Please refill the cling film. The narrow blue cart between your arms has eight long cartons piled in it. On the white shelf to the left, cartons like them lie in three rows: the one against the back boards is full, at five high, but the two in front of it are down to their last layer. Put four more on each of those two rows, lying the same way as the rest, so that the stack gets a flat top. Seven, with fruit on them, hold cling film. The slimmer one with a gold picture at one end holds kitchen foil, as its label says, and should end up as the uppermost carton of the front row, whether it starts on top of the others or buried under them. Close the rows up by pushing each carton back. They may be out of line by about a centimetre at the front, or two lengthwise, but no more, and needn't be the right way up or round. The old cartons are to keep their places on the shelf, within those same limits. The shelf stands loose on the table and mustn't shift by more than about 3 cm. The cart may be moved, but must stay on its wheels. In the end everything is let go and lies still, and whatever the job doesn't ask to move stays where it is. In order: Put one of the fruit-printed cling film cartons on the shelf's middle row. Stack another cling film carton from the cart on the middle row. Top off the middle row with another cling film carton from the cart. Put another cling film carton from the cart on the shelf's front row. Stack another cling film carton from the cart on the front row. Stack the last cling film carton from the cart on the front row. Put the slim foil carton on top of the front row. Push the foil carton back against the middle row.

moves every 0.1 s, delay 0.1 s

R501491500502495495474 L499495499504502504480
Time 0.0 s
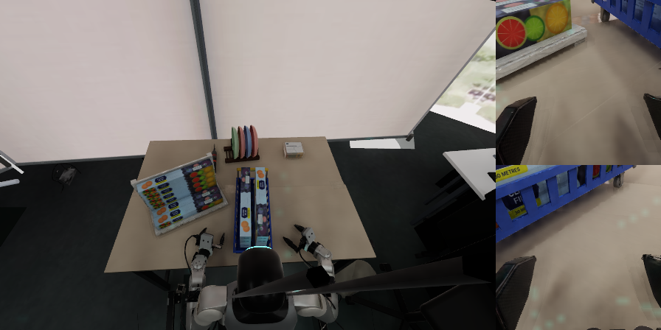C552 R551745345429522567570515570082e574728270 L467746346529527592595500470082e459732258

R502482499505491489474 L498490497507504509480
R502474499507487485487 L497487496510506512490
R502471500508486485500 L498486496511506513500
R502471500508486484500 L498484496511506512500
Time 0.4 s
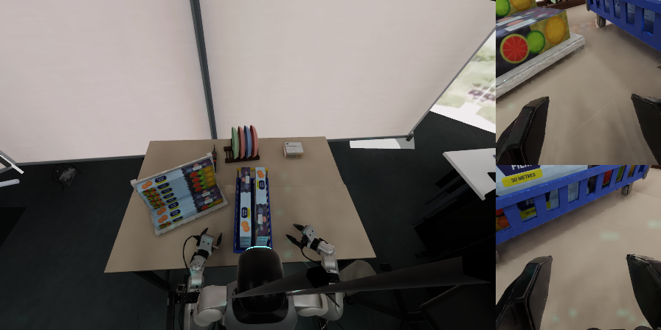C552 R551739345424527560562503578057e578724272 L467743345531523592593512466063e458731256

R502472500507487484500 L496485496510505513500
R501473500508487484500 L495485496511505513500
R500474501508487484500 L496485496511505513500
R499476501508486484500 L496485496511505513500
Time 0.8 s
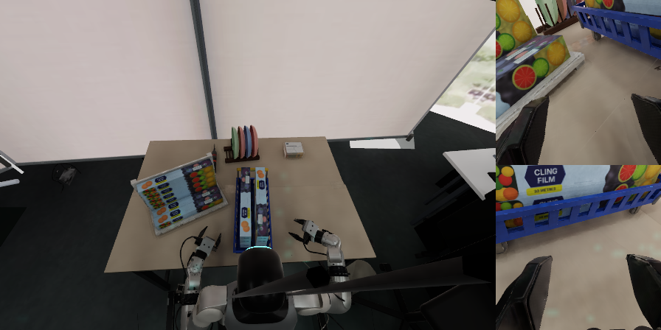C552 R551730345421537548546485587057e583718277 L466738344535516592587531462063e456730255

R498476501508486484500 L496485496511505513500
R496479501507486484500 L496485496511506513500
R496481501507487484500 L496485496511506513500
R495482502507487484500 L496486495511505513500
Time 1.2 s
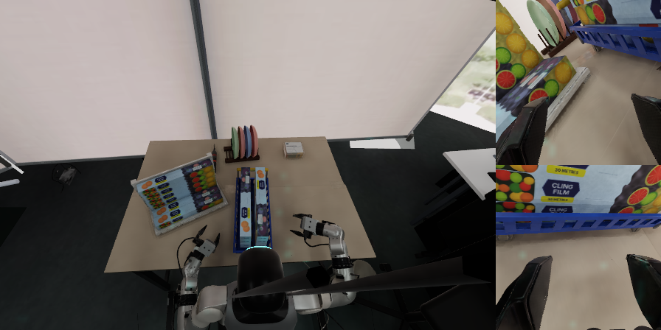C552 R549721345420547538525469592057e586712283 L466733342540510591578549460063e453728254

R495483502507487484500 L496486495511505513500
R495484503508487484500 L496486495511505513500
R495486503507487483500 L496485496511505513500
R494486504507487483500e502475516 L497485496511505513500
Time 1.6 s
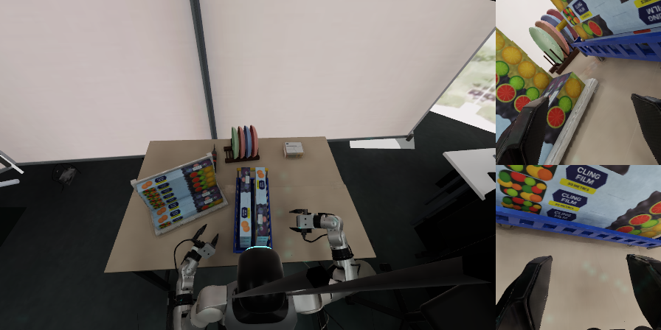C552 R546715346424559529501456590057e587705289 L466728340545506589566565462063e451727254

R494486504507488483500e501474515 L497485496510504513500
R493488503506488484500 L497485496511504513500
R490488503506487486500 L497485496511505512500
R493488505507488484500 L497484497511505512500
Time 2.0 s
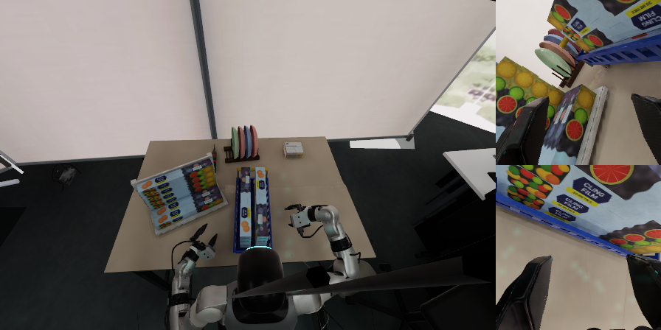C552 R543709346433570523476450583057e586697296 L467723339551503586552579466063e449725255

R493489505506488484500e493478517 L497484497511505512500
R492489505506488484500e492477516 L498484497512504513500
R492490504506488484500 L498484496512504513500
R490491505506487485500 L498484497512504512500
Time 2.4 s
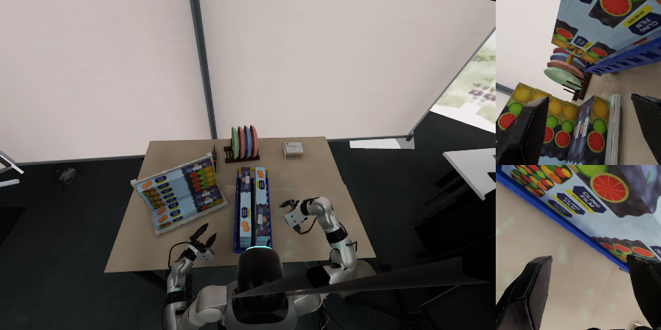C552 R539704348444581520452449571057e583691302 L467719337557501582536589474063e446724256

R489490506507488484500 L498483497511505512500
R489490507507488484500e485480516 L498484497511504512500
R488490507507488484500e485475513 L498484496511504512500
R486493507506488484500 L499483497512504512500
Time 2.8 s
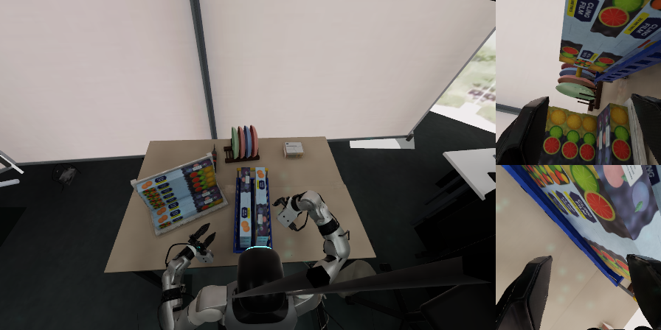C552 R533701349457588519431454556057e577685309 L469714336563501577520596483063e444722258

R483495507506488484500 L499483497512505512500
R481496508507488484500 L499484497511504512500
R480496509507488484500 L498484497511504511500
R477497510507488484500 L497488499507502507500
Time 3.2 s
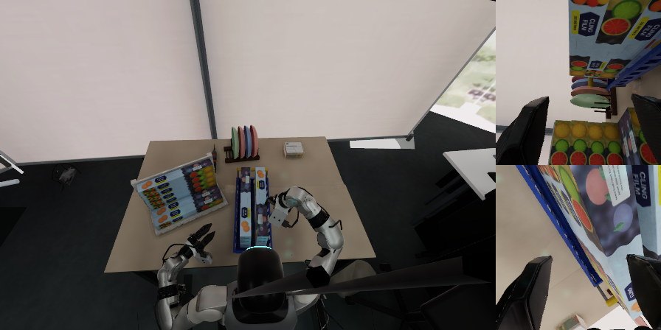C552 R526699350471593521414465538057e570678313 L470709334569502573504600494063e442720261

R475498511508488485500 L496492500504500503500
R472500512508489485500 L495495501
R472500512508490486500 L495496501
R482497510506494490500 L496496501
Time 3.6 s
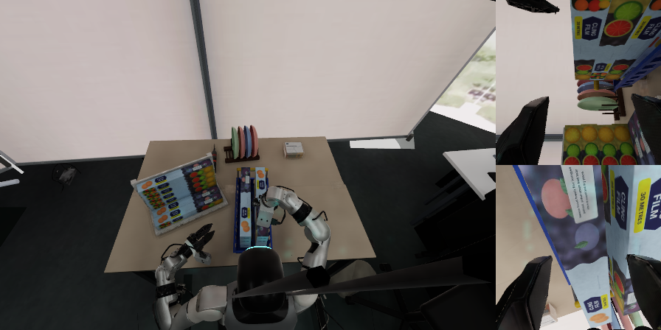C552 R515700352485596525404481518057e558673317 L470708334570502571499600498063e441720262

R486497510506495492500e478485499 L496496501
R485496509506495493500e478484498 L497497501
R483498507505494493500 L498498501
R486499506503496495500 L499498501
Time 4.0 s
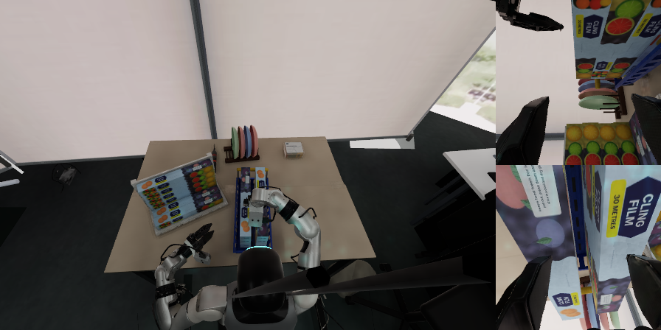C552 R509700355495595531401492508057e549669318 L470707334570502572499600499063e441719262

R492496505502499498500
R494494505503499498500
R494493505504499498500e488488494
R492493505504498497500e485486493
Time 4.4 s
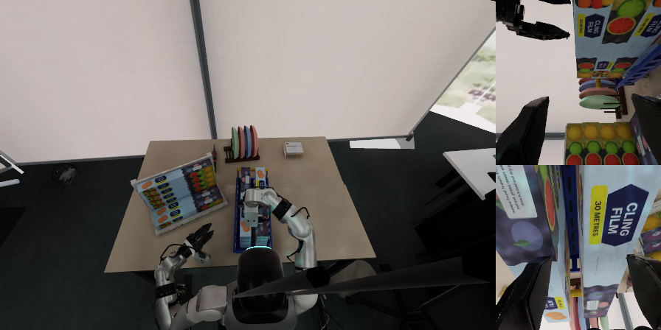C552 R505701355498595532400496503057e544669318 L469707334570501572499600499063e441719262

R493496504502499498500
R492498504502499498500
R492495504503499498500
R495493504503499499500
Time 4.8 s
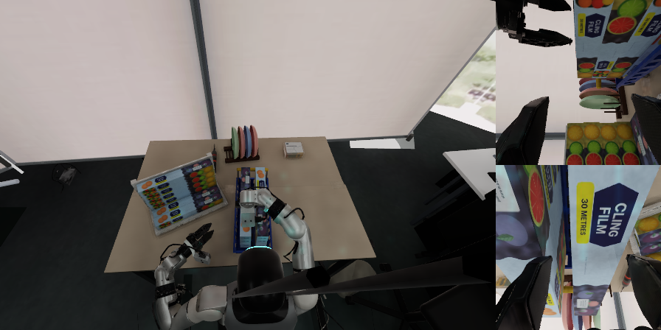C552 R502702356501594534400501499057e539666317 L469707334570501572499600499063e441719262

R499492505
R500492504502501501500
R500493503502502501500
R500493503502502501500
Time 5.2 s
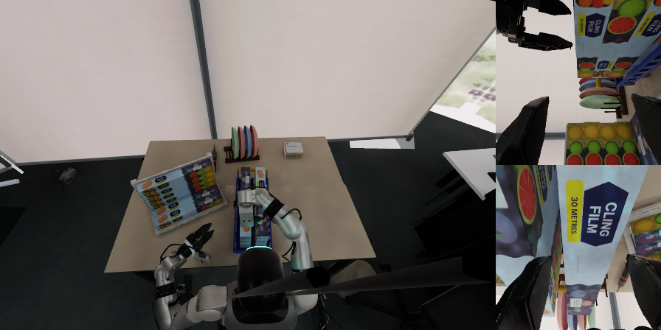C552 R501702356501594534400502497057e537666316 L469707334570501572499600499063e441719262

R500493503502502501500
R500494503
R500497501
hold
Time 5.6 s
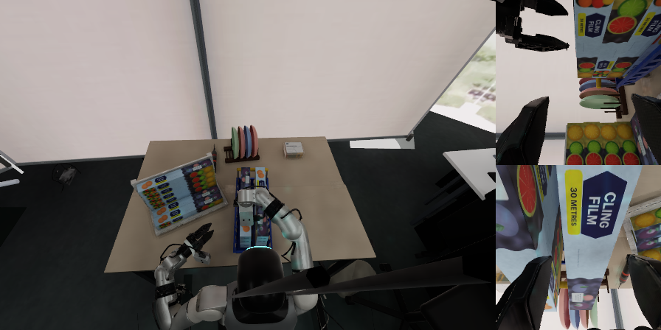C552 R501701357501593536400501498057e537666316 L469707334570501572499600499063e441719262

hold
hold
hold
R500507500
R500513499
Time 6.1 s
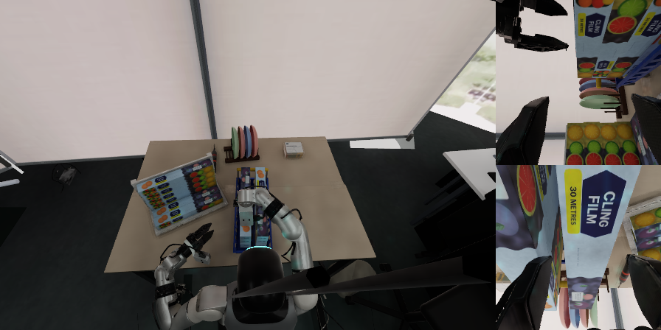C552 R501700356501593536400501499057e537666316 L469707334570501572499600499063e441719262

R500517499
R500516499
R500514499
R500511500e503497499
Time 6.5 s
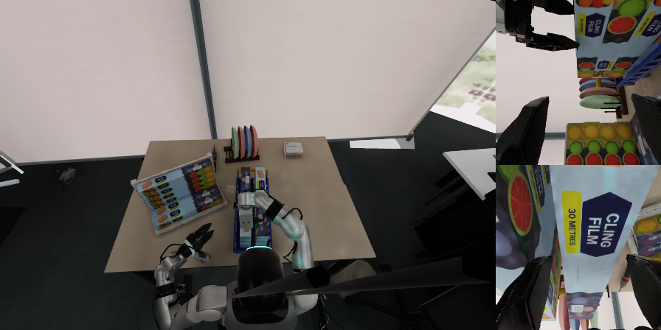C552 R501705356501593536400501499057e539667317 L469707334570501572499600499063e441719262

R500510500500501500500e502496498
R501511499
R500511498
R499508498
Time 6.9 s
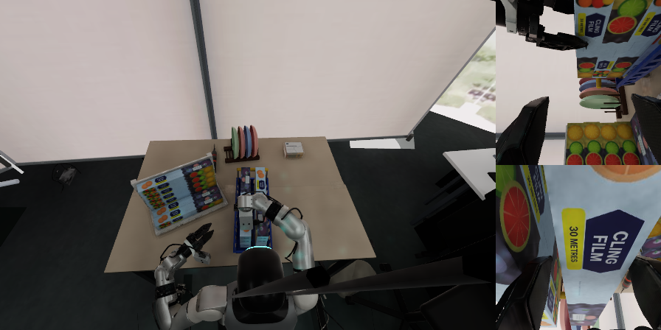C552 R501708356502593537400502499057e540666317 L469707334570501572499600499063e441719262

R500505499
R500503500
R500502500
R500502500
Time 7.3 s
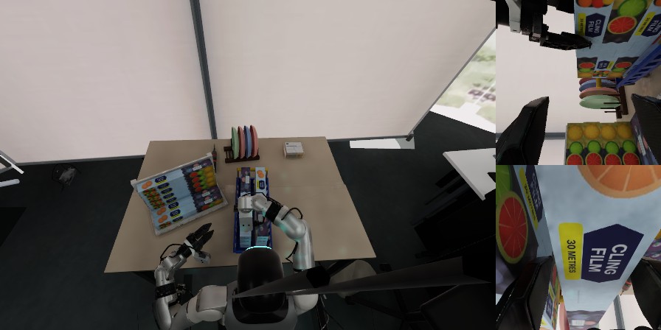C552 R501709356501593536400502499057e540666317 L469707334570501572499600499063e441719262

R500502500
hold
hold
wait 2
R500500500500500500470
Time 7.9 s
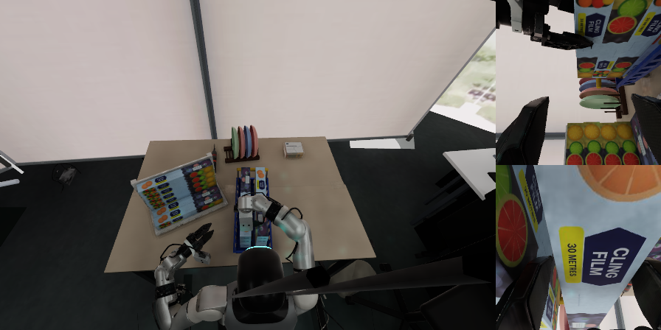C552 R501710356501593536400502499057e540667317 L469707334570501572499600499063e441719262

R500500500500500500470 L501499500
R500500500500500500484 L502499501
R500500500500500500491 L504498501
R496492495500495500491 L505498501
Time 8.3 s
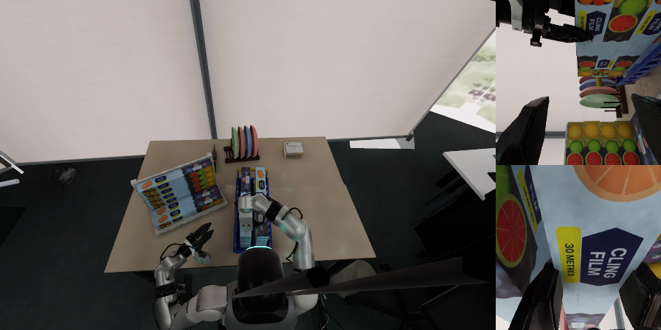C552 R501710356501593536400501499037e540666317 L469707334569501572499600499063e441719262

R491483490500490500491 L506498502
R484484483500483501490 L506499502
R480489479500479501490 L506499503
R478496476500476501490 L506500503
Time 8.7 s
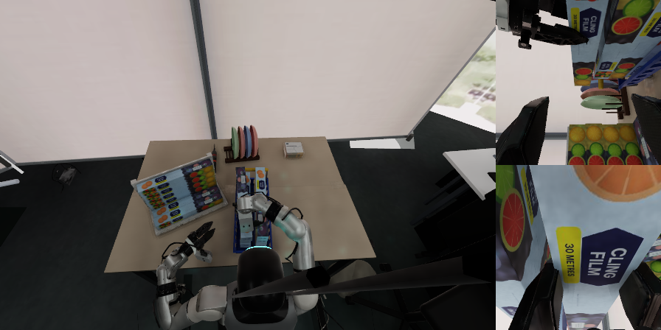C552 R499707352497593536401502487037e540665316 L471706335569501572500600499063e441720263

R479497476501475501490 L506500503
R479498476501475500490 L506501503
R480498476501475500490 L505502503
R486497485501484500490 L504502502
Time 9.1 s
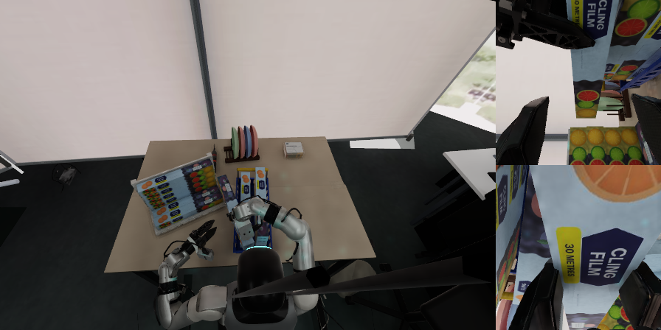C552 R492707344486594532409501459037e539664316 L472705337570500572500600499063e441720264

R487498485501485500490 L503502501
R487497486501486500490 L503501501
R487497485501485501490 L503501501
R491497489500489501490 L503501501
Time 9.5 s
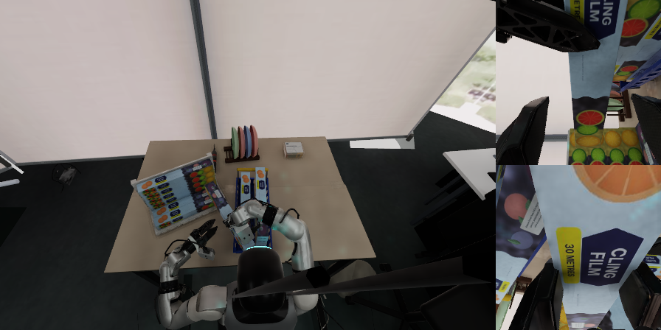C552 R488707339481594529417501444037e538664315 L473705337570501572500600499063e441720264

R493498492501491500490 L503502501
R492498491500492500490 L503502501
R492498492500492501490 L502502500
R493497493501493501490 L502501500
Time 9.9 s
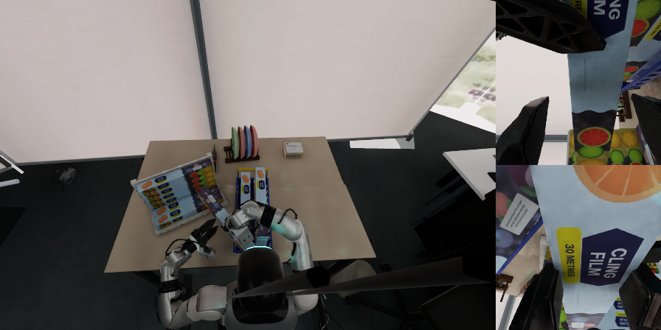C552 R485707336478594527424501435037e536664315 L473705338570501572500600499063e441720265

R493497493501493501490 L502501500
R493498493501493500490 L502501500
R495498494500495500490 L502501501
R497497498 L502501502
